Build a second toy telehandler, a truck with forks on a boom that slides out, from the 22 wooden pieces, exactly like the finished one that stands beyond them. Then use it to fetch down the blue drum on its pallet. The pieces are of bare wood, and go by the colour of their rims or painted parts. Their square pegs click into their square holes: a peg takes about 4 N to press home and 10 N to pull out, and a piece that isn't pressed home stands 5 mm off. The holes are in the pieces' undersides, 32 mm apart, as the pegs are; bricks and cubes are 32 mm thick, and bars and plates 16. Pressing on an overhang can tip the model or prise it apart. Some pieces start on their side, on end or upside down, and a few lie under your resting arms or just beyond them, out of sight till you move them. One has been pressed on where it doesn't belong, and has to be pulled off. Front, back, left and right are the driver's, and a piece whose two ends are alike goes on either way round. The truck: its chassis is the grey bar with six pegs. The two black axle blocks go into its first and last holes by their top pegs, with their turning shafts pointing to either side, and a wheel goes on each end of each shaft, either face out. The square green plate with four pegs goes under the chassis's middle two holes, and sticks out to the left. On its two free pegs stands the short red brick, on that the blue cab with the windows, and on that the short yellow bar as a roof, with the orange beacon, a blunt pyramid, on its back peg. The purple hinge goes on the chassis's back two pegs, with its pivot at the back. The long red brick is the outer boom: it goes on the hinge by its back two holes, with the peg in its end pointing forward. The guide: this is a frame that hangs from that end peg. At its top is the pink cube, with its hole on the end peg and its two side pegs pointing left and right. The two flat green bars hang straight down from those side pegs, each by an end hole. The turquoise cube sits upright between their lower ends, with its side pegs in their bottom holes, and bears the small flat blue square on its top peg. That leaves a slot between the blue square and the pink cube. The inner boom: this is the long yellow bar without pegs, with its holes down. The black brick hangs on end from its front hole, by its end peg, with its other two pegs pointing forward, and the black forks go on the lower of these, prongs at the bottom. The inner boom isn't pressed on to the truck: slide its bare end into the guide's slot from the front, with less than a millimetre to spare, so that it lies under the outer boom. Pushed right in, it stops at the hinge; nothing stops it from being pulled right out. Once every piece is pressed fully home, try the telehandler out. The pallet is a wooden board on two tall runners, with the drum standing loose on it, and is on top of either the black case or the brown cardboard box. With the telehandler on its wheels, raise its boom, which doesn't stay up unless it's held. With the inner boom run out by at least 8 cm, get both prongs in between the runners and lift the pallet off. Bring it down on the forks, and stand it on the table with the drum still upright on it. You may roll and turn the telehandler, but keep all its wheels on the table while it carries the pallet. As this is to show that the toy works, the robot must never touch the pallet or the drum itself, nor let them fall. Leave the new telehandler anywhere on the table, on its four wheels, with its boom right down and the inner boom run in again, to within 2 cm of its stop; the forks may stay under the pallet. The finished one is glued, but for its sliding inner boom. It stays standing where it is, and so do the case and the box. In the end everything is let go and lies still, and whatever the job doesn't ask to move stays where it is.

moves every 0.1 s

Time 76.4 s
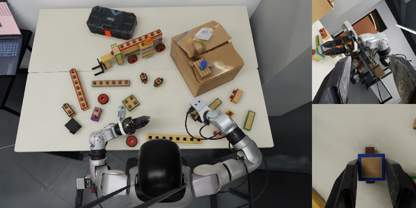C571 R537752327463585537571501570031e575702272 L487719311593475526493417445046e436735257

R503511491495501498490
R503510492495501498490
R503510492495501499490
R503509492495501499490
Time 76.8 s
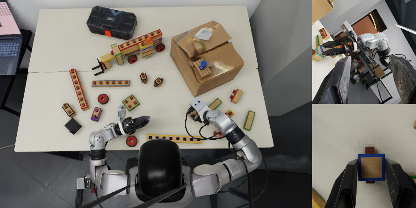C571 R537752327463585537571501570031e575702273 L487719311593475526493417445046e436735257

R502509492495501499490
R503509491495501499490
R500504496498500500490
R499499500500500501490
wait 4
R500501499500500500516
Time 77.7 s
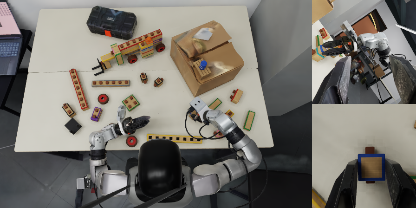C571 R537752327463585537572501570031e575702273 L487719311593475526493417445046e436735257

R500501499500500500516
R500501499500500500513
hold
hold
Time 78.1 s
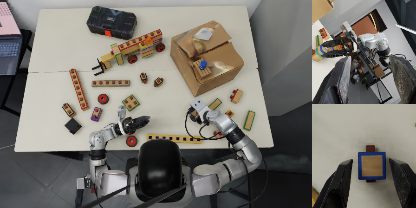C571 R537753326463585536572501570045e575702272 L487719311593475526493417445046e436735257

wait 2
R504490497
R507480494
R509476493504502501500
R508477495509503502500
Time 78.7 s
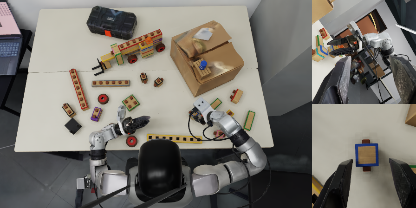C571 R541747324465585540573498568045e577697268 L487719311593475526493417445046e436735257

R508480500516506504500
R506479507520508505500
R504479510522511506500
R504478513523512506500
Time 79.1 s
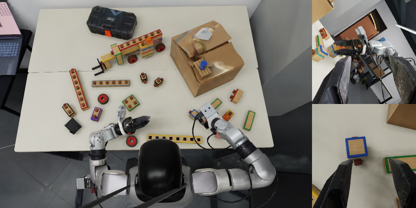C571 R545744323469575558581489558045e580693258 L487719311593475526493417445046e436735257

R504480513521514507500
R505481513520515507500
R507485512518517506500
R508490509516518505500
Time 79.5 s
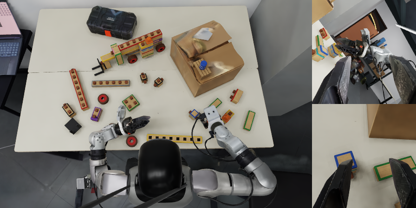C571 R547740327477558578591485538045e580696252 L487719311593475526493417445046e436735257

R509493508513518505510
R509498505510519506510
R509502504507520506506
R507503504506520506500
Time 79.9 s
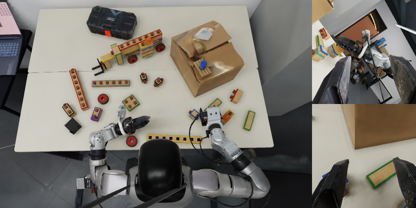C571 R550738330494545589599490512055e579705250 L487719311593475526493417445046e436735257

R507506503504520506500
R508508503502520506500
R508509503500521506500
R509511503498521506500
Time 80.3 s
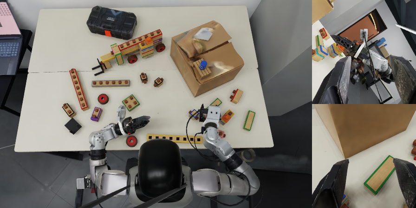C571 R553739332511541591599497489055e576714251 L487719311593475526493417445046e436735257

R508515502495521506500
R509517502493521506500
R508518502492520507500
R509519501491520507500
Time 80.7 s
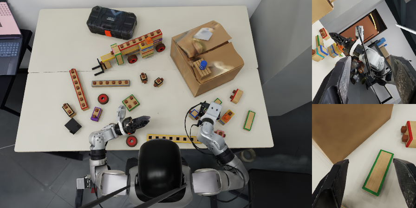C571 R556742334533547582592506460055e570722258 L487719311593475526493417445046e436735257

R509519502489520506500
R509519503488519506500
R509520503487517506500
R508519502488515505500
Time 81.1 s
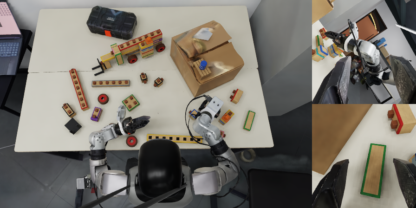C571 R560748336546559566579506439055e564726265 L487719311593475526493417445046e436735257

R506515502490512504500e486506514
R505512501492508503500
R504510501493506502500
R503508502494505502500
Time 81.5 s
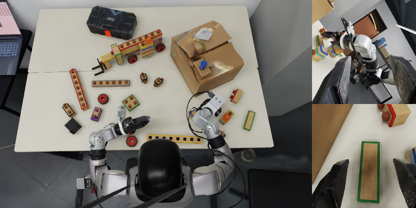C571 R563751337551566555572503430055e561727270 L487719311593475526493417445046e436735257

R500508502495505503500
R501509502495505502500
R500508502495504502500
R498504502497501501500
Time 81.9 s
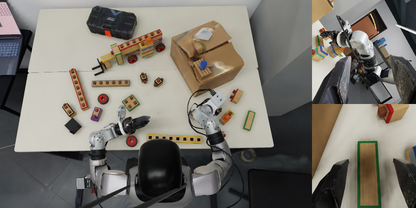C571 R564754337554570547566500425055e559727273 L487719311593475526493417445046e436735257

R496502501
R495501501
R495500501
R495500501
R496500501
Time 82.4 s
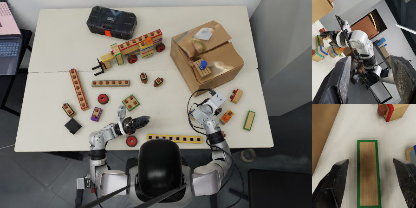C571 R564754337553571546566499425055e559727273 L487719311593475526493417445046e436735257

R497500501
R497500501
hold
hold
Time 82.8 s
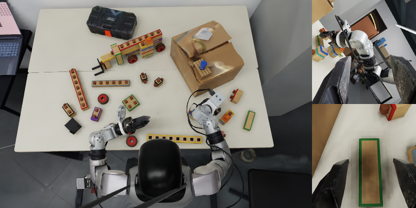C571 R563754338553571546567499425055e558727273 L487719311593475526493417445046e436735257

hold
hold
R505505504
R509511508
R513514509
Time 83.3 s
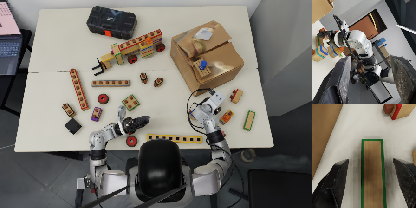C571 R564756339551572547567500426055e558727274 L487719311593475526493417445046e436735257

R515514509
R513511507
R511509505
R509506503
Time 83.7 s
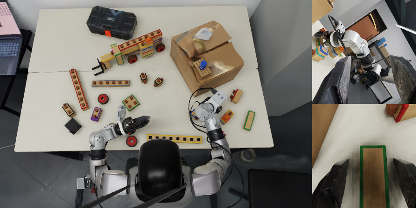C571 R567760342552572547567500426055e558726275 L487719311593475526493417445046e436735257

R507504503
R505502502500501499460
R505500501500501499460
R503500500500501499460
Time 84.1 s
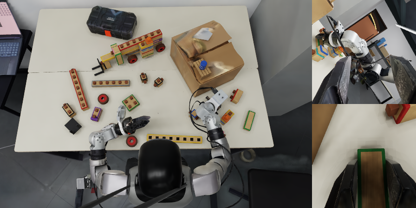C571 R568761342552572546567500425031e558726275 L487719311593475526493417445046e436735257

R503500500500501499469
R503500500500501499469
R503500500500501499469
R501490499 L508509503493497497500
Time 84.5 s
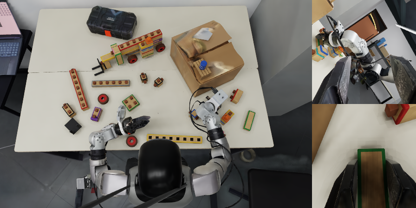C571 R568761342553572546566500425031e558726275 L487720311593475527493416446046e437736256

R499480497 L517519506486493495500
R489470497504497504490 L527520510483491493509
R481465497508494509490 L532517513484491494509
R481471497508494510490 L528512512487494496505
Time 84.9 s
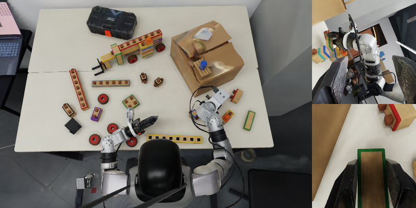C571 R565752341548571552568506427031e560725274 L496725315588474541492408461054e446740253

R479471496510493512490 L516508506492497498500
R477470496511492513490 L507504501497500500500
R482477497508494510490 L503501499
R481477498509494511490 L503500498
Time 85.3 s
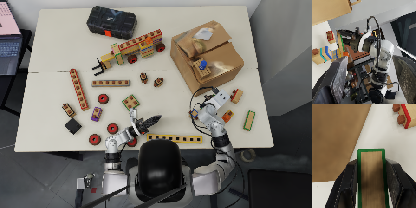C571 R559743340536570562571522434031e562725271 L499727316587476544492407464054e449740253

R479477496511493513490 L503500498
R474475495514491515490 L503500498
R472474496514490516490 L502499499
R472476497514490516490e493510489
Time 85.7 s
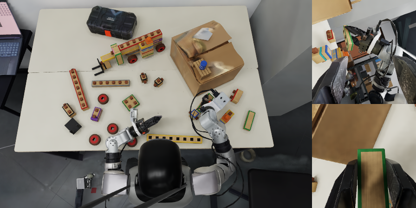C571 R550735339517563575572544446031e562727267 L499727316587476543492407465054e449740253

R472479497514490516490e491511488
R473482496514490516490
R475483496514490515490
R474485496514490516490
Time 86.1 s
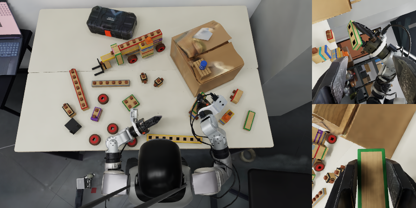C571 R542729338497551586567565463031e559731262 L499727316587476543491407465054e449740253

R474486497514490516490
R473488497514490515490
R474489496515490515490
R475490496515491515490
